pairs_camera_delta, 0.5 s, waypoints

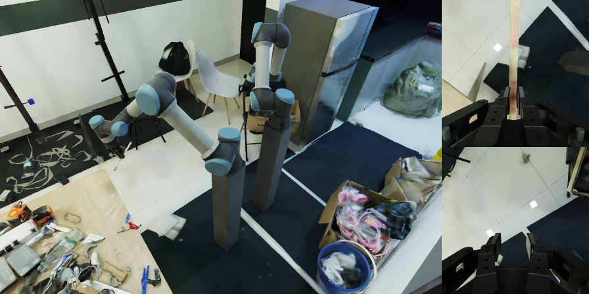R 182 -440 2135, -38 68 62, 93 27 27, 35. L -610 55 1531, 17 67 73, 97 0 -23, 10. Camera 1265, 0 -72 -70

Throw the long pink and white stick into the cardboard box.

R: position x=-112 y=+57 z=-117 rotation rx=-2.6 ry=-12.4 rz=+4.3 grip=+1 | L: position x=+93 y=-91 z=+73 rotation rx=-0.1 ry=-1.3 rz=-11.0 grip=-10
